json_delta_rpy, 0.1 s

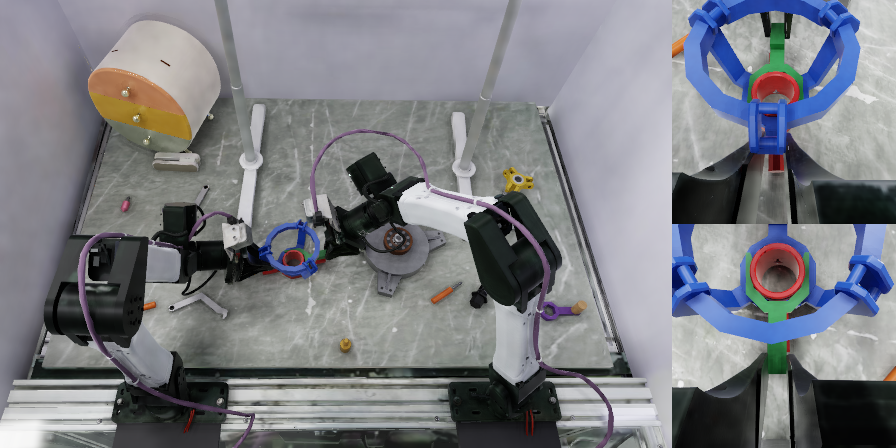R 294 22 47, -16 75 -64, 98 20 -1, 15. L 269 146 48, 20 -94 -27, -98 -21 1, 16. Camera -175 42 954, 51 -4 -86, -1 -100 4

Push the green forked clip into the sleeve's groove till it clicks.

{"right": {"position": {"x": -1.4, "y": 4.9, "z": 3.1}, "rotation": {"roll": 1.1, "pitch": -0.3, "yaw": 0.7}, "grip": 0.00}, "left": {"grip": 0.00}}
